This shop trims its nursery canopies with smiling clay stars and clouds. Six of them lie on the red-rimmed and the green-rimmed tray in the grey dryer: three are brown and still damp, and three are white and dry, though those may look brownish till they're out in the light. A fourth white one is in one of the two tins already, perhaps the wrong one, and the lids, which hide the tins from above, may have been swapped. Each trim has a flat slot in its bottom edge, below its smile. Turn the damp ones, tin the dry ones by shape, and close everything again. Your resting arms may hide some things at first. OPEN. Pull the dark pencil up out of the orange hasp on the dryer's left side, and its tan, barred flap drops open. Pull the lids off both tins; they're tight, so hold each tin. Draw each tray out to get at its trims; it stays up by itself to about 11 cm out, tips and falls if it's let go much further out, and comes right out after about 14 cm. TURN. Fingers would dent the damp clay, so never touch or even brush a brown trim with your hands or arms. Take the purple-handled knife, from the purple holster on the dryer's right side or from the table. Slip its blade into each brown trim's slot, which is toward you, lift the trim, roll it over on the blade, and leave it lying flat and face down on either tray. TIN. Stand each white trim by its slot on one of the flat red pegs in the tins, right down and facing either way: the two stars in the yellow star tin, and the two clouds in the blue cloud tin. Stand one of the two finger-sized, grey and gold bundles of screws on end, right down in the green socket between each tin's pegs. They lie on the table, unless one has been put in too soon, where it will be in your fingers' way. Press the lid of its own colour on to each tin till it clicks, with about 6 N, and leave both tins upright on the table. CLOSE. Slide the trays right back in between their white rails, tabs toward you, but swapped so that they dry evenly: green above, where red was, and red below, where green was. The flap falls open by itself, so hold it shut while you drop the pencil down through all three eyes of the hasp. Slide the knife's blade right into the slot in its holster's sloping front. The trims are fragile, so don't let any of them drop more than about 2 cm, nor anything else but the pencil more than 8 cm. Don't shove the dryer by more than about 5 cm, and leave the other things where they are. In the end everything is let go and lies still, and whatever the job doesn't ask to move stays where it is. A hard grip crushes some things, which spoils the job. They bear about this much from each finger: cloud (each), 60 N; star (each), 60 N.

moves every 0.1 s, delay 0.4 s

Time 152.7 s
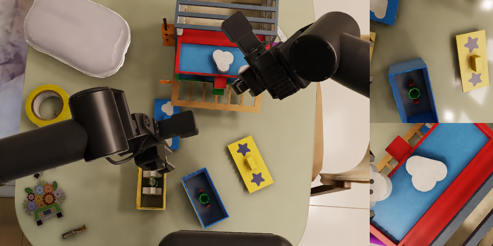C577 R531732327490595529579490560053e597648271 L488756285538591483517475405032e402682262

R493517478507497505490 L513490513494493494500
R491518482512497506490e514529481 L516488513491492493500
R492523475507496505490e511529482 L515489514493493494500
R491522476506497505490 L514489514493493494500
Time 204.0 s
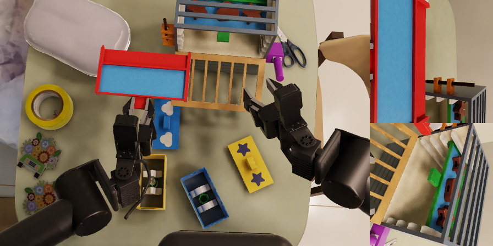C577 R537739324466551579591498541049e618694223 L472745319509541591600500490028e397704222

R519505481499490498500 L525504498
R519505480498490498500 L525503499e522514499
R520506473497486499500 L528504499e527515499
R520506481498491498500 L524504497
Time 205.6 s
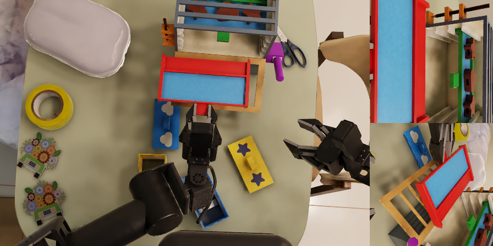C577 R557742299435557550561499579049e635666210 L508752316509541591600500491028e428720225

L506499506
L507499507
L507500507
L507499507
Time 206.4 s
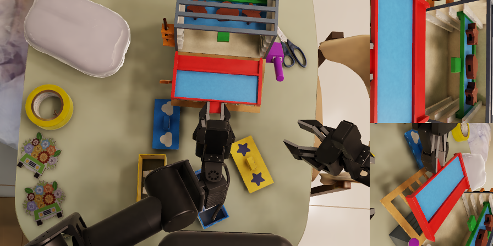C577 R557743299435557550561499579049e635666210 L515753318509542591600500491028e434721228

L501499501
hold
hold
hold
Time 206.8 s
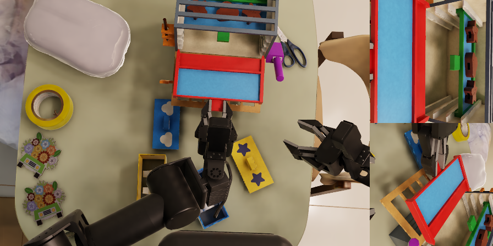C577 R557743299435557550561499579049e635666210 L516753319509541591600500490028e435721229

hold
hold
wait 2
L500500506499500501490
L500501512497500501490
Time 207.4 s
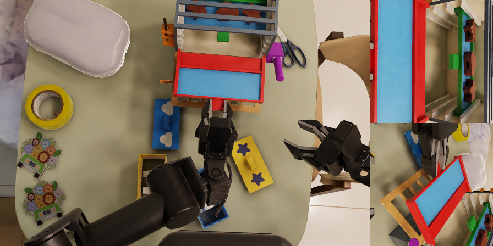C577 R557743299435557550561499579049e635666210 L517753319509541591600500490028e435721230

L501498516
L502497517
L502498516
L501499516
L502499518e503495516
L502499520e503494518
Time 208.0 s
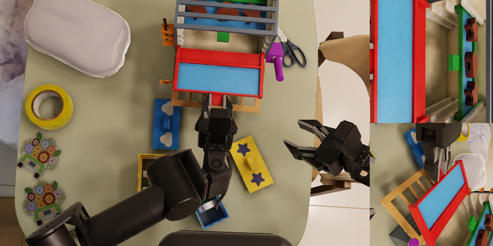C577 R557743299435557550561499579049e635666210 L517753323509544590600501490028e437721233

L502498522
L502499522
L502499523501500500490
L503498524
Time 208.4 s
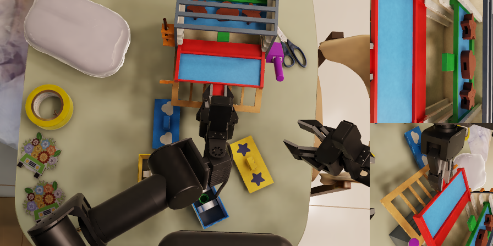C577 R557743299435557550561499579049e635666210 L517753329509544589600500490028e438719237

L503498526501500499490
L503498528
L503498528e509490521
L503497525501500500490e508489521
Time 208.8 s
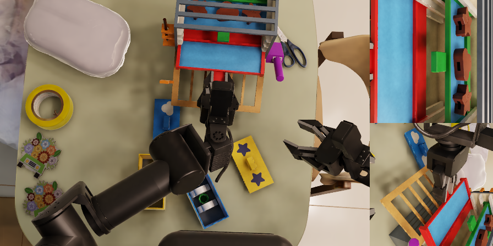C577 R557743299435557550561499579049e635666210 L518754338509544590599501490028e441717242

L502497519
L502497515
L502497514
L502497512
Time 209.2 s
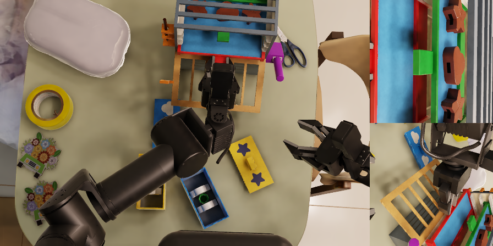C577 R557743299435557550561499579049e635666210 L519754348509543590599500490028e445715248

L501498510
L501498508e501492511
L501498508e500492512
L501497509
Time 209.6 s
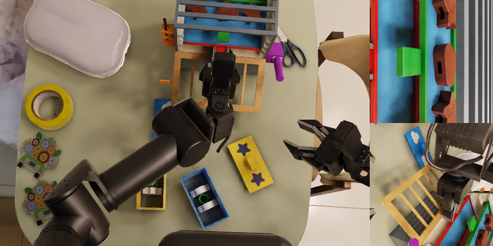C577 R557743299435557550561499579049e635666210 L520754353509543590599501489028e447712252

L501498509
L501498506501500500523
L501498503501500500523
L501498501501500500520
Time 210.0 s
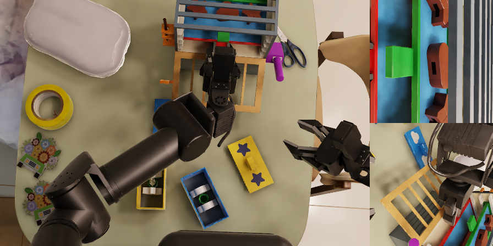C577 R557743299435557550561499579049e635666210 L520754356509543590599500490028e448710255

L501500500500500500506
hold
hold
hold
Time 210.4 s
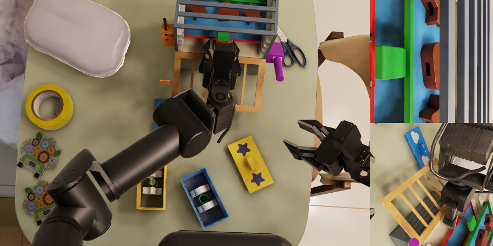C577 R557743299435557550561499579049e635666210 L520753358509542590599501490046e449710257

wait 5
R491508504499506500507 L498494486
R482516508498512500507 L497487473
R477514505498511501505 L497488472500502499500
R477514505498512501500 L491486476501508499481
R476517508498514500500 L483481478501513499481
R477514505498510501500 L482483485501511499486
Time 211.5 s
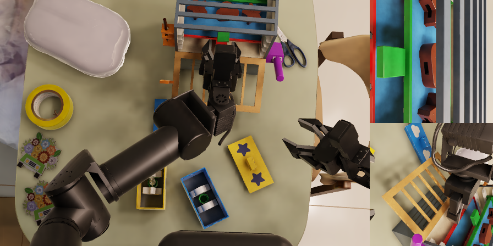C577 R556745300439558554566499575053e634669211 L520751355509542591600501490050e446710256

R476514506498511501500 L482482486501512499500
R476518509498515500500 L482479482502516499500
R478514505498510501500 L482483488502511500500
R479515506498510501500 L481483489501510500500
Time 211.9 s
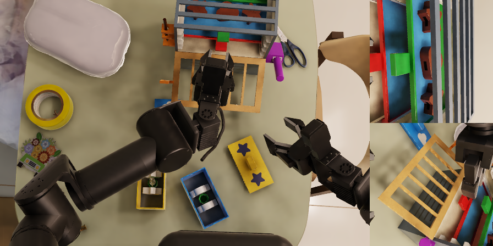C577 R548752303451560563579500562056e629681213 L516744346520540589598499478033e432710253

R479519510498515500500 L483477484502515499500
R478515505498511501500 L481481490502511500500
R478516505498511500500e468531501 L481482491502511499500
R477521509497516499500e458536501 L482478486502516498500
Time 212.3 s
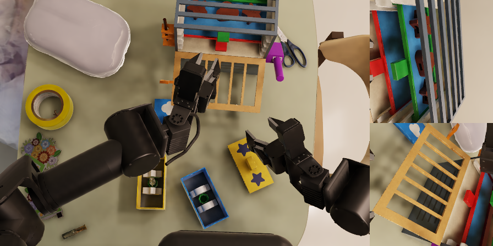C577 R540757306462562569588500547056e622693215 L511737340537539584592498461031e416705251

R478515505498511502500 L482483493502510500500
R480515507498511501500 L482486499502510500500
R480520510498516499500 L484486498502515498500
R478514506498510501500 L481490504502509499500
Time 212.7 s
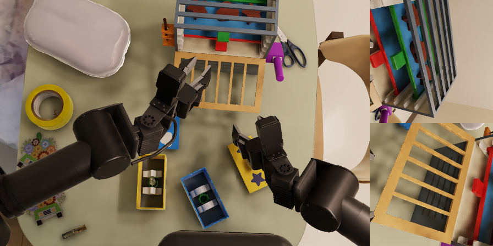C577 R533764309478564574596500529056e610704217 L505730334554536576582497443031e403697248

R478515505498510501500 L481494510502509500500
R479520510498516499500 L483495512502515499500
R478514506498511501500 L482496514502509500500
R485512509498507501500 L482499520502510500500
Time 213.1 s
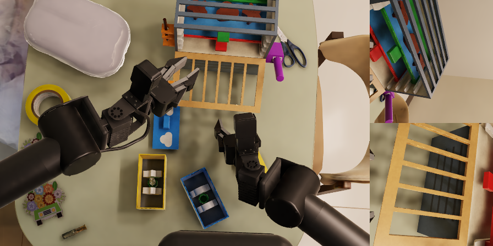C577 R525771312491565575599500512056e594715218 L499724333568534565570497429031e394689246

R493512518499508499500 L483501523502516498500
R494509526500505500500 L475503534503516499500
R499505529 L478503534503517499500
R504502520 L487501523502509499500
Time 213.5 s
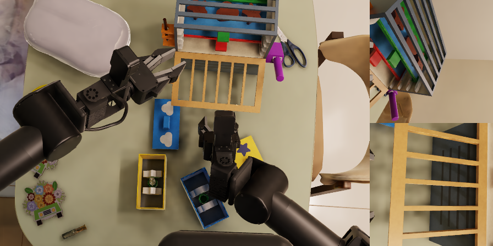C577 R518777315503567574600500496056e580720220 L494723336579532553557497418031e392686247

R502499509 L488501524502509499500
R500499502 L486502524502516498500
R500499502e505497508 L487501524501509499500
R500499502e506496509 L493500521501506499500
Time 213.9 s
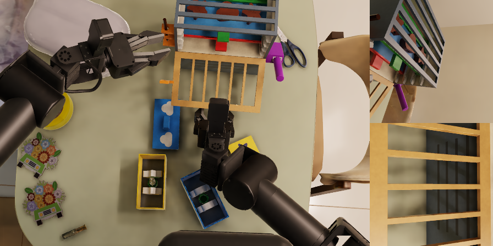C577 R516781323507568573600500491056e573720225 L486725346590529534536498407031e398686254

R501499503 L493501518502510499500
R501499502 L501503518502507499500
L513501514501503499500
L523503507
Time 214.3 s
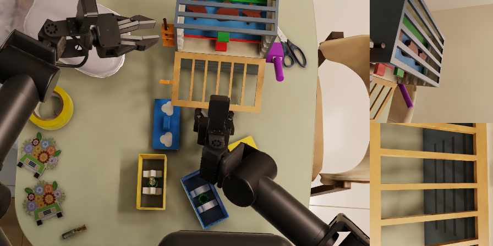C577 R516781324507568573600500491056e573720227 L481726354594527519520499402031e410688264

L527505505
L518503502501500500470
Re504497505 L506501501501500500470
Re504497505 L499500500501500501481
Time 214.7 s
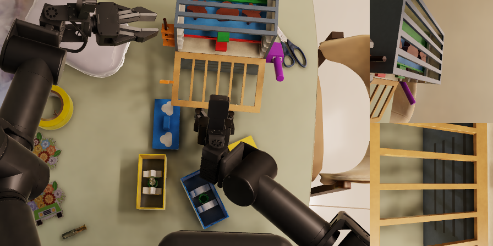C577 R516781324507568573600500491056e574719228 L482728359596526511511500401031e425687273

L499500500500500501495
L500500500500500500495
L499501500500500500495
R500485493505500500500 L500491500
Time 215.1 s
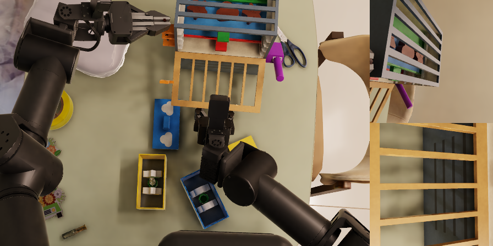C577 R516781324507568573600500491056e574719229 L488729360596525511511500401006e430687274

R499471486509500499500 L500481500
R498463485510500499500 L499471499
R497464486509499500500 L499468499
R496466489508499500500 L499464499e479494494
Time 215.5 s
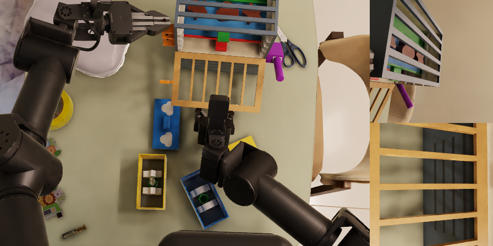C577 R516780324507567574600500491056e575719229 L488728360596526511511500401006e428687274

R496467493507499499500 L500463499e483494495
R496467499506498499500 L500476500
R497467504505498499500 L499492500
R498480503503499500500
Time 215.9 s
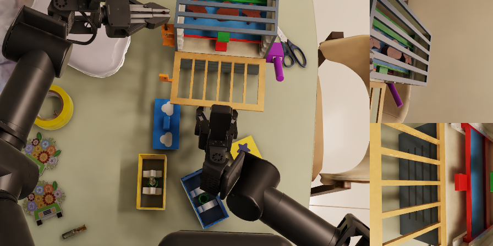C577 R517764321509555583599500489056e581718225 L488718360596526511511500401006e420684272

R499481507503499500500e499500502
R500477512503499499500
R499482509
R499483513502500500500
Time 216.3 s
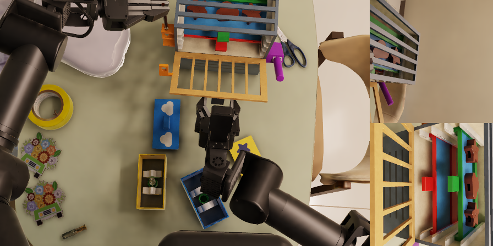C577 R517750322509546588599500490056e583717226 L488710359596526511511500401006e416683271

R499482517502499500500
R499485514
R500488517501499500500
R499488522501499500500
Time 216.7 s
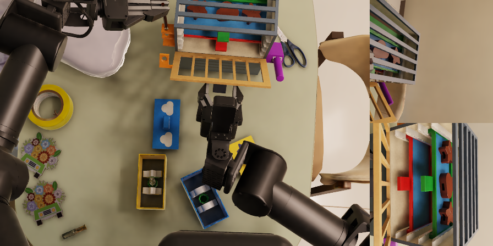C577 R517741327509542590599499490056e583717229 L488710359596526511511500401006e416683271

R500491519
R500495516
R499499515
R500498516500500499500
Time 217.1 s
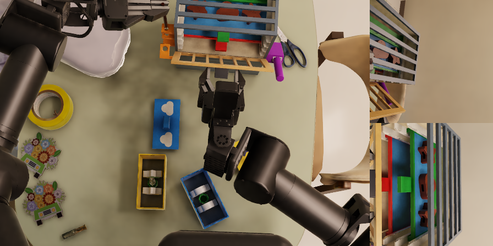C577 R518734335509539592600500490056e583715233 L488710359596526511511500401006e416683271

R499500513
R498502507
R498503505
R498505505
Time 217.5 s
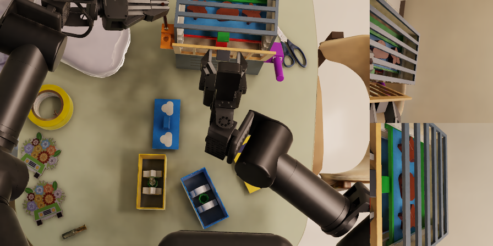C577 R519730343509537592600500490056e581713238 L488710359596526511511500401006e416683271

R499506505
R498506504
R498505504
R498505504
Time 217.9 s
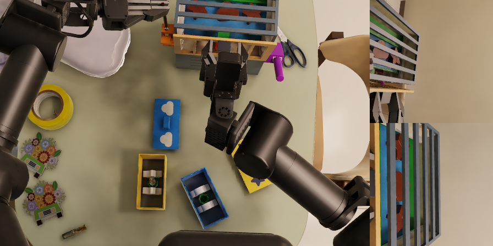C577 R519728347510536593599500490056e580712241 L488710359596526511511500401006e416683271

R498505502
R498506499e503497503
R498507499e504497503
R499507498
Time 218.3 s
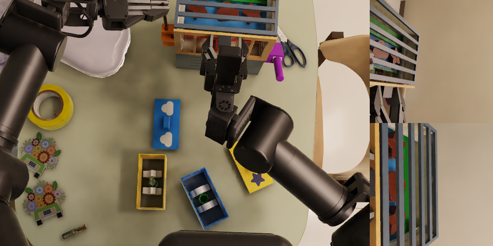C577 R519728350510536593599500490056e579711242 L488710359596526511511500401006e416683271

R499507498
R500507498
R500507498
R500507498
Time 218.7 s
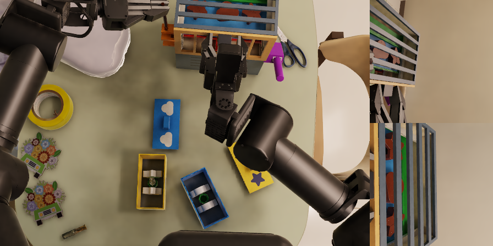C577 R519728351509536593599500490056e579710244 L488710359596526511511500401006e416683271

R499507498
R499507498
R500507498
R500507498
R499507498
R499507498 L500506500
R500507498 L500513500
R500507498 L501519499
R499507498 L502520499
R499507498 L502521499
R500507498 L501521499
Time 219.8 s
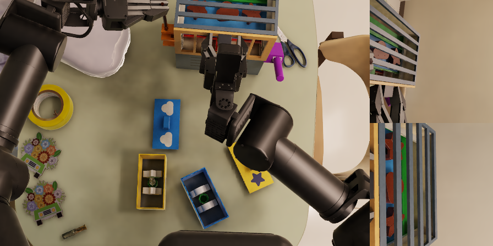C577 R519728351509536593599500490056e580710244 L487711360596525511511501401006e416683271

R500507498 L501519499
R499507498 L501512499
R499507498 L501509499
R500507498 L501509499
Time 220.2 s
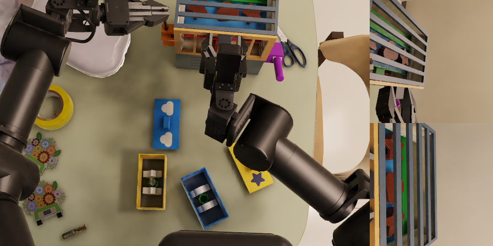C577 R519728351509536593599500490056e580710244 L487718360596525511511501401006e420686271

R500507498 L501511499
R499507498 L501510499
R499507498 L501510499
R500507498 L500509499
